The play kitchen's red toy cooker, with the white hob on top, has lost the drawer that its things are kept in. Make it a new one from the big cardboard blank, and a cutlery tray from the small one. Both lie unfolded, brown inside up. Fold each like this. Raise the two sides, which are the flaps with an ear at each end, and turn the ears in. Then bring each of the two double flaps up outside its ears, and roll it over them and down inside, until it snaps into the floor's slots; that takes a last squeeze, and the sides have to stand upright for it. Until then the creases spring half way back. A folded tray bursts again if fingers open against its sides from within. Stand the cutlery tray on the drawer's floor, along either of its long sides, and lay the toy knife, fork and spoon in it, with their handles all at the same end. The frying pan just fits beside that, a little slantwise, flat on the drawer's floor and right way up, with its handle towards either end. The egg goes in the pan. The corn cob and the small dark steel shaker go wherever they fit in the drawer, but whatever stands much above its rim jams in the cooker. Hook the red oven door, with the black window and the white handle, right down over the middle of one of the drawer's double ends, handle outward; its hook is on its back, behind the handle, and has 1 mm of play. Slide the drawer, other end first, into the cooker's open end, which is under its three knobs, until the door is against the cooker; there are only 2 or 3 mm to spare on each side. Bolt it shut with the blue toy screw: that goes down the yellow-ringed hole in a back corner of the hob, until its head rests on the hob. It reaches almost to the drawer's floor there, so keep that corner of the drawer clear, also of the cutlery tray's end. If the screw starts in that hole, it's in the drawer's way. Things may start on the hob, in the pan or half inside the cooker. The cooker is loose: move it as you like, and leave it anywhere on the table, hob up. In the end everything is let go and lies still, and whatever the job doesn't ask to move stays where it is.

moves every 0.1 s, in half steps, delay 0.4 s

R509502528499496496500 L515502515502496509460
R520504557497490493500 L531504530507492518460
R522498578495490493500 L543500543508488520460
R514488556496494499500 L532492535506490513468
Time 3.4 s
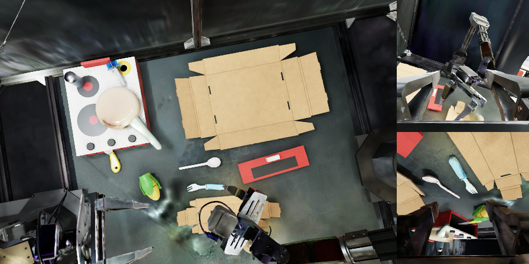C586 R514673221450580534457511411063 L482621217597489522482533593064

R514488552494494499500 L534492535506492513481
R520490553494488497500 L539494542507492518500
R523490570495488495500 L543496549508490520500
R516490556494496497500 L531494539508492514500
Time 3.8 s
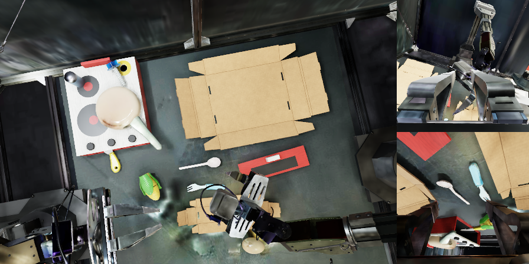C586 R517675231453582531462513408063 L486624221597498526476527593011

R514490552494494499500 L530494536506492513500
R518492552494490497500 L535496541507492518500
R523494570493490497500 L540498548506492520500
R514492554494494499500 L529494538504494513500
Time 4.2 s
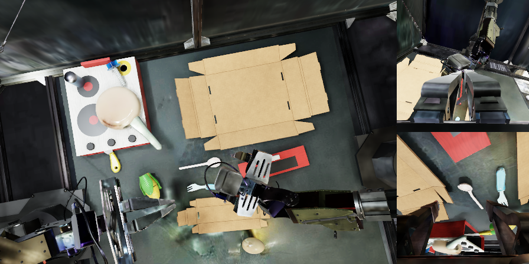C586 R521676241454585526469513406063 L492625227595509530469521593000

R514492552494494499500 L529494538506494513500
R516494552494490499500 L532498543507494518500
R521494569493490497500 L537502550506494520500
R516494554494496499500 L527494538504494513500
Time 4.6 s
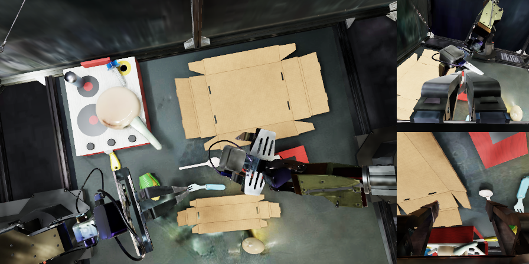C586 R525676252457587522476512404063 L498628233592520534463513592000

R514492552494496501500 L525494537504496513500
R516494554494492499500 L531500541503496515500
R521494571493492497500 L534504547504496519500
R514492556494498499500 L525496537504496513500
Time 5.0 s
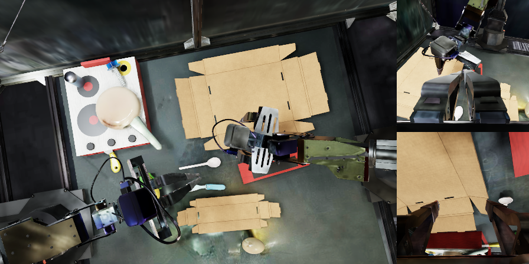C586 R529677263459590517484511402063 L503632239588531536460505592000

R510492553494496501500 L523498537504498513500
R510492555494490499500 L529502540505500517500
R514494574492490498500 L532508547506500522500
R510496555494496499500 L521498537504498513500
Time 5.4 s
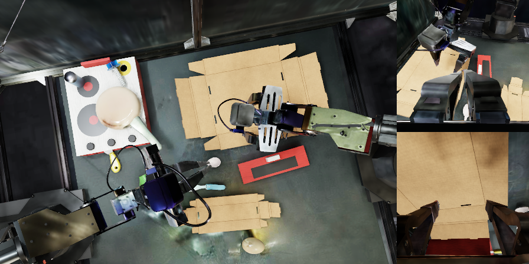C586 R533678274461591512490509401063 L508636244583542537460499591000

R508496553494496499500 L522500535504500513500
R507496556494490499500 L525502539503502515500
R514498574493490497500 L528510546502502519500
R511498557494496499500 L520498534500500510500
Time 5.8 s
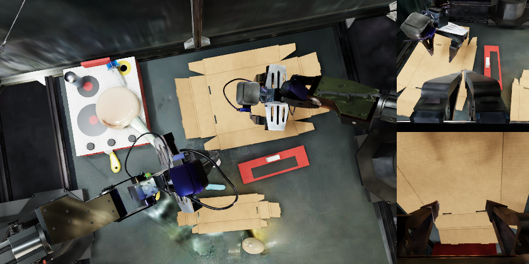C586 R537678285463593507497507400063 L513641249577552537461492592000

R510496555494494499500 L518500534500500510500
R507496560494490499500 L521504537499504514500
R514498574494488499500 L525512541499504518500
R511496557496494499500 L518500532500502510500
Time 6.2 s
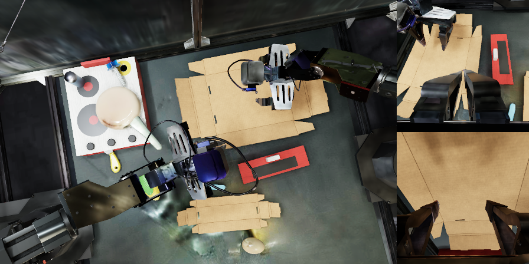C586 R541679295466594502504504400063 L516647255570562536465486593000

R510496555494494499500 L516500532500502510500
R507496560494488499500 L520504534500506512500
R514496574494488499500 L519510538497506516500
R511496557496494499500 L514496531498502508500
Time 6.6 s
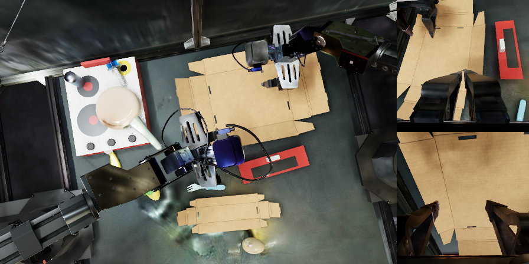C586 R545680306468595498511501401063 L519653259563571532470484594000

R501494527 L514508533495506513500
R489490504 L519524538494512519500
R486490499 L514510535495508513500
R486490499 L512508533494508511500
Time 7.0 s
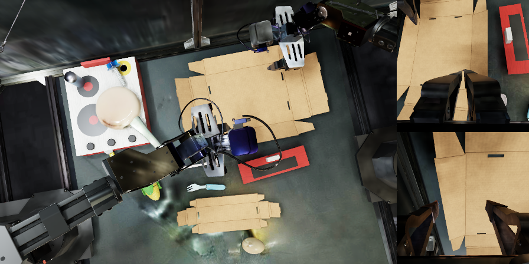C586 R548680317471596493518498402063 L521660263555579528477482596000

R488492498 L513508529494510511500
R489492496 L513510529494510511500
R492494498 L510494524497506504500
R494494499 L508486522498506502500
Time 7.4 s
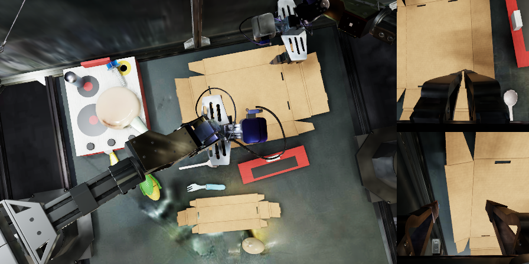C586 R549680319472596492518497402063 L523669267545587520486484598000

L510484520498506500500
L509486518498504502500
L506482520498502500500
L507478518500502498500
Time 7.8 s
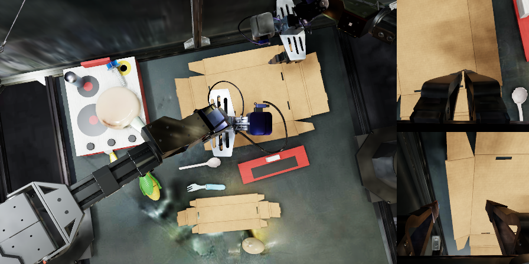C586 R548680319471595492518497402063 L524676269538592513495488599000

L509478518500502498500
L509478518500504498500
L506478520498502498500
L509470518
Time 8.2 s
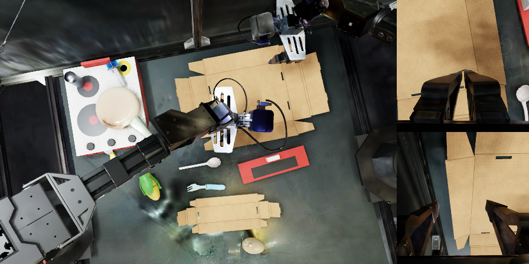C586 R548680319471595492518497402063 L524680270534594508500491600000

L507466516503498494500
L508462514503498493500
L510462514503498493500
L510462514503498493500
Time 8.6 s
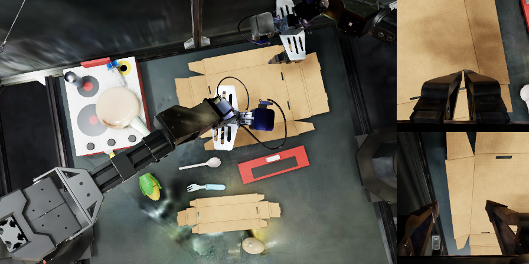C586 R548679319471595492518497402063 L524683270531595505503494600000

L508462514505498493500
L506466511503498493500
L504468509503498494500
L505476505
L504484503
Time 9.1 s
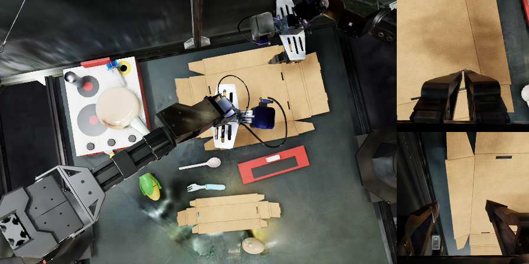C586 R548679319471595492518497402063 L524682271531595505503494600000

L502492500
L500496500
hold
hold
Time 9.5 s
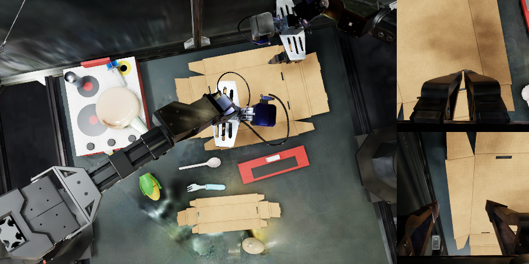C586 R548679319471595492518497402063 L525679272533594506502493600000

R498528500 L498528500
R496554499 L496558501
R499572496498498500500 L490580498500498502500
R504568491 L489584496
R506556491 L487576493495500505500
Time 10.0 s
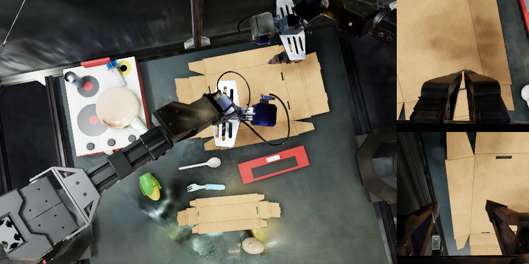C586 R548679319470595492518498402063 L525678273533594507502492600000

R508544491 L487562491495500505500
R508534491 L487550493495500505500
R508528489 L480552490494500509500
R508522491 L472560486495502513500
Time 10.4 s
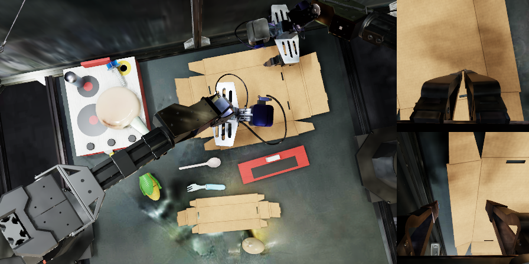C586 R546687320469595493519499402063 L526685274536593509501490600000

R508520491 L466566485495504517500
R508520491 L467562483493504517500
R508518491 L469556484493502515500
R508518491 L470552484493502513500
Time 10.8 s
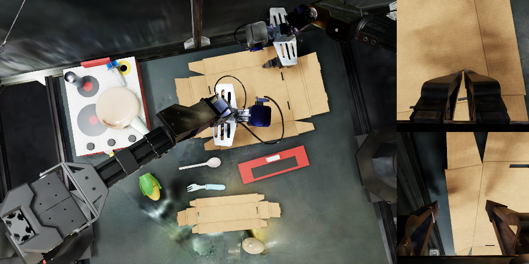C586 R546690320469595493519499402063 L525688274535593508501491600000

R505514493 L470554484493502513500
R503508494 L469558484493502515500
R503504496 L465560483493504517500
L463564483493504517500
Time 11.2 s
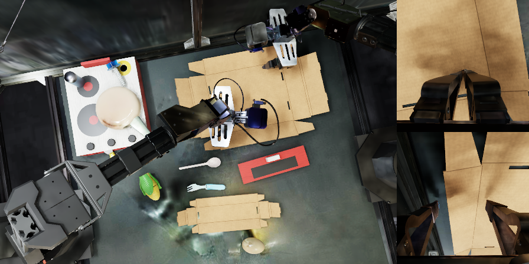C586 R547691319469595492519498402063 L523692273531595507502492600000

L463566483493502517500
L463564483493502517500
L462564485493502517500
L463564483491502517500
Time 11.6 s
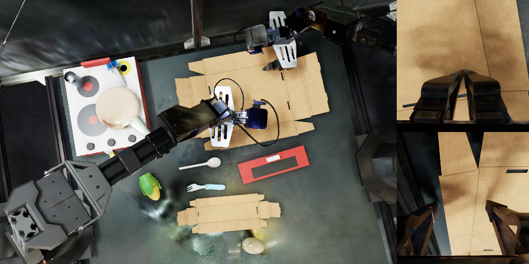C586 R547692318470595491519497402063 L523692273531595507503491600000

L462564485491502517500
L462564485491500517500
L463564483491502517500
L462564485491502517500
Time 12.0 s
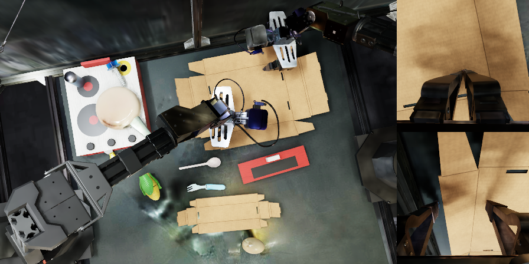C586 R547692318470595491519497402063 L523692273531595508504491599000

L462564485491500517500
R501500494 L462564485491500517500
R503500486 L462564485491502517500
R504494480 L462564485491502517500
R503492476 L462564485491500517500
R501486474 L462564485491500517500
R501478476 L462564485491502517500
R497472473 L462564485491502517500
R496468469 L464564485491500515500
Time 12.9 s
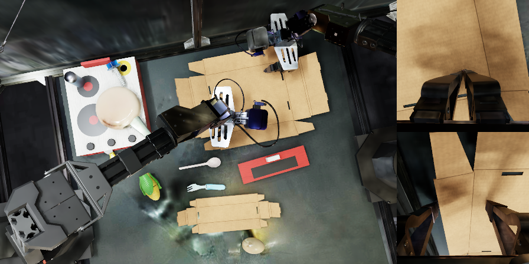C586 R548693317470595492519497402063 L523692273531595508504491599000

R497466465 L464564485491500515500
R498470459 L464564485491500515500
R496476458 L464564485491500515500
R498482459 L464564485491500515500
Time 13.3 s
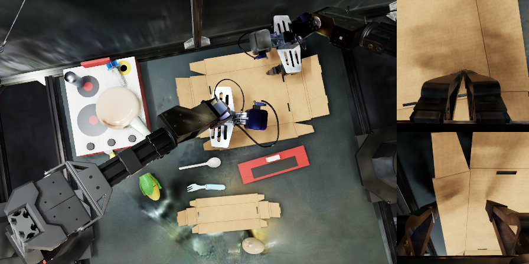C586 R549690315470595492518498402064 L523692273530595508504491600000

R497494465510498502500 L464564485491500515500
R496504469520498502500 L464564485491500515500
R494512477526498503500 L464564485491500515500
R494518480528496503500 L464564485491500515500
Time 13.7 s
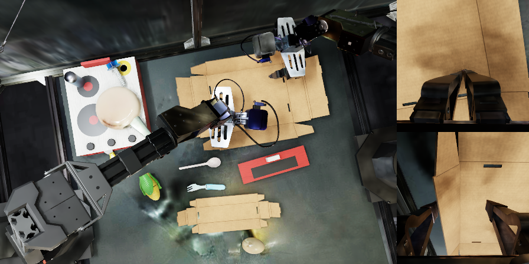C586 R550686311470595493518498402064 L523692273530595507504491600000

R496522489530498504500 L464564485491500515500
R495522495529498506500 L464564485491500515500
R496514499520498504500 L464564485491500515500
R496508497510500502500 L464564485491500515500
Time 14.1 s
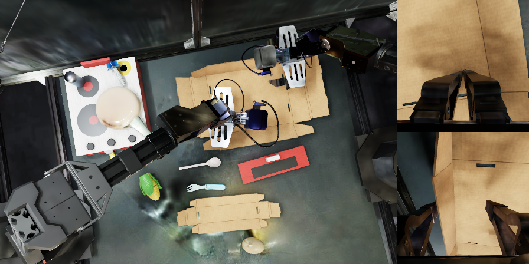C586 R550687308468595505518511402064 L523692273530595507504491600000

R505512493503498496500 L464564485491500515500
R512520488499494494500 L464564485491500515500
R519528483496494489500 L464564485491500515500
R524534482496492487500 L464564485491500515500
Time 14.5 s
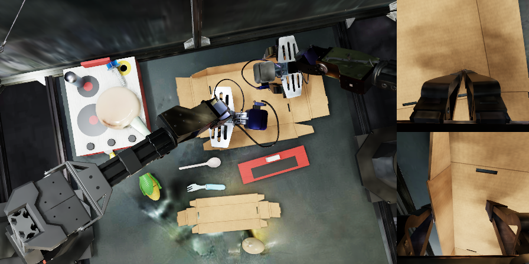C586 R550690308466593518519525405064 L523692273530595507504491600000

R526536481495492485500 L464564485491500515500
R530540479493492484500 L464564485491500515500
R533542478493494484500 L464564485491500515500
R537546475491494482500 L464564485491500515500
